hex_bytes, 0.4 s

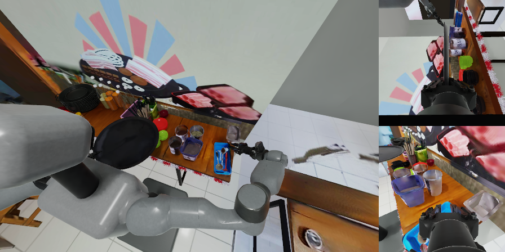R 301 803 454, -49 62 61, 78 0 62, 29. L -606 804 400, 83 1 56, -1 100 0, 14. Camera 1018, 0 79 62, 100 0 0

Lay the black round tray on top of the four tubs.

800800800800800800A9C93C808D60803A56800FFF
